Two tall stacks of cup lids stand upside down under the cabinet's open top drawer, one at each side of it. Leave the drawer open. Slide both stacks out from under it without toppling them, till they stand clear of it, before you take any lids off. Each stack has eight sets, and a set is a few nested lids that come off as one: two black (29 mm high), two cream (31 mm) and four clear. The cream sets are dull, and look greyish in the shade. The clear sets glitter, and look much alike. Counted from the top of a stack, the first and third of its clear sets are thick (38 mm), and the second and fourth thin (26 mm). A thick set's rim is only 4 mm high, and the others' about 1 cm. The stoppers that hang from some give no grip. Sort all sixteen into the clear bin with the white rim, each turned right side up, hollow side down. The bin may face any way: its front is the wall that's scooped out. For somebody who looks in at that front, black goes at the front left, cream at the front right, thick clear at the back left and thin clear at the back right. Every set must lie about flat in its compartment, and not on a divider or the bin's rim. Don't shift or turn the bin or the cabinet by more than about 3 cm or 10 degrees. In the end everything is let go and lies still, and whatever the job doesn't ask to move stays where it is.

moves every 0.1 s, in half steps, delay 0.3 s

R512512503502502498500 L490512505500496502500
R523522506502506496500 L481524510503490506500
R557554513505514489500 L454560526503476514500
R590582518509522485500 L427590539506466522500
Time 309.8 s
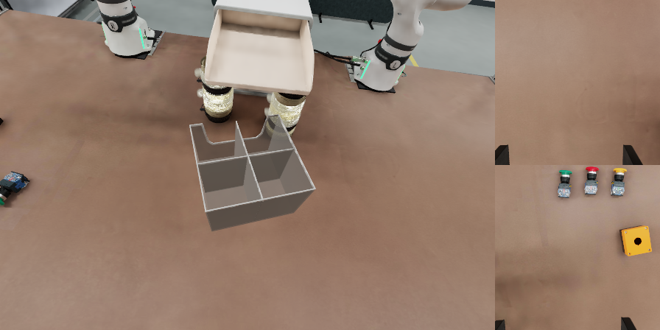C554 R368522369499600502401499513089e389474483 L631527340504600500400504508089e649475455

R627612526512530479500 L403624557511454527500
R648630535514534477500 L390642574513444529500
R657640544516536476500 L384650587517440529500
R657640550516538476500 L384650593517438529500
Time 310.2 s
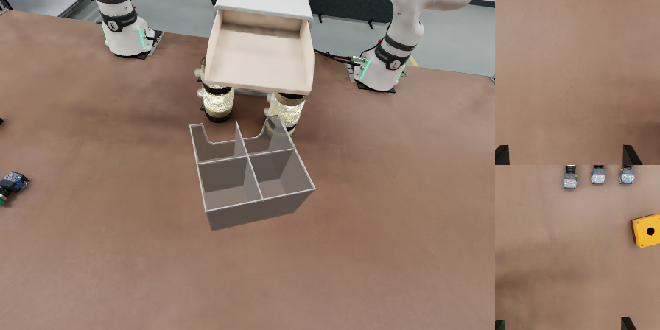C554 R377532370505600507402504522089e389474483 L622539342495600505400495494089e648475456

R655638552518540476500 L386648595521438528500
R653634552518540478500 L388646593523436528500
R653634550520540478500 L390646590527438528500
R653634546522540480500 L389646587528438525500
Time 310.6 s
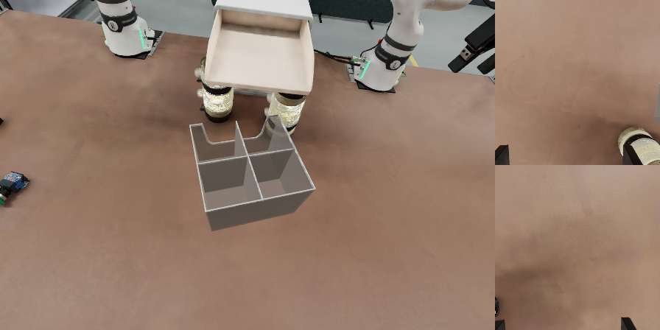C554 R400555375519597516409511539089e391474483 L603563352477597512409483463089e648474458

R653638542524540480500 L389648581532440525500
R652640536526538480500 L386652575536442523500
R654642534528538481500 L384656569540444522500
R654642532530536481500 L381660565544444522500
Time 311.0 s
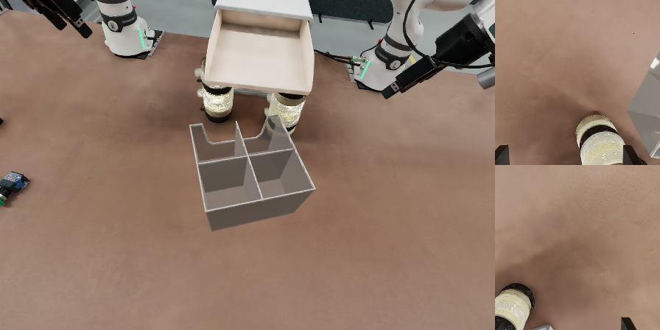C554 R423575382532592522419515557089e393474480 L585586365459590516428479434089e646475456

R653642530533536483500 L387652559544450520500
R653642528535536483500 L394642552544456516500
R647638527535534485500 L417610536533468513500
R643634523533532485500 L435578518523476510500
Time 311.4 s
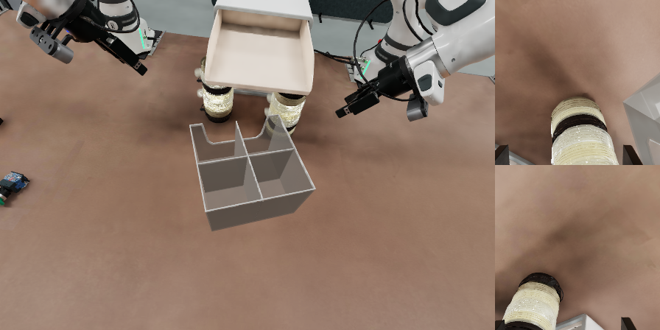C554 R446597388545585529431512572089e396477469 L568609377443579520452488413089e641478445

R620608515527526487500 L458540498511486507500
R601582505523522490500 L475512488503492506500
R568544492515516493500 L485496487498496504500
R543514484508512495500 L489490489
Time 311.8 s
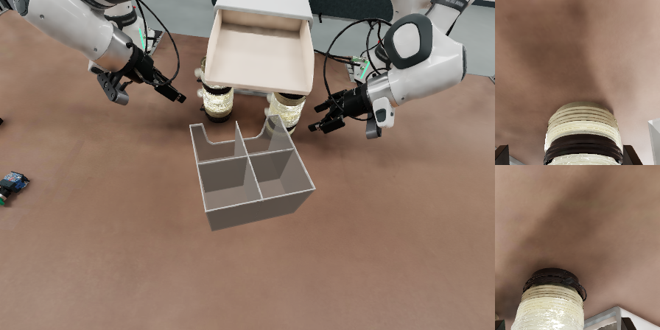C554 R466619395555576535443504582089e400484454 L558625384436573525466502406089e637484432

R526496481504508496500 L491492491
R521486484502508498500 L491492493
R517486488500508498500 L493494495
R517488492502506498500 L496496498
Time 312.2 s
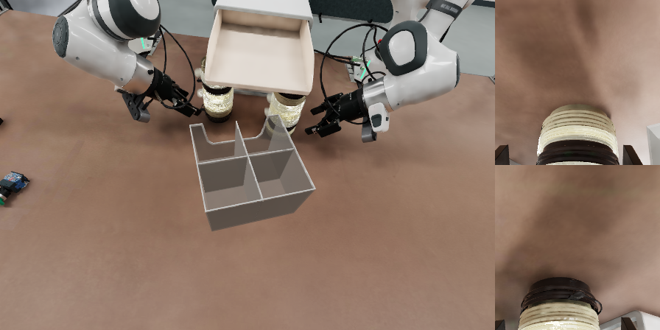C554 R472626395558573537446499584089e402489446 L557625383435572524467502406089e636485430

R514490495 L498498500
R508494497
R504496498
hold
